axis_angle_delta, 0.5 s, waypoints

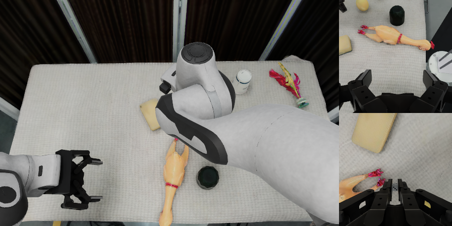R 554 14 119, 0 0 -100, 86 -51 0, 10. L 286 230 196, 15 -60 -78, -97 -24 -1, 85. Camera 216 24 886, 39 6 -92, 14 -99 0

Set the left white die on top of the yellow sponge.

right position: 1.4 7.9 -0.9; rotation: 0.00 0.99 -0.16 0.7; gripper: 0.0
left position: 0.1 0.3 0.4; rotation: 0.57 0.71 -0.41 0.6; gripper: 8.5
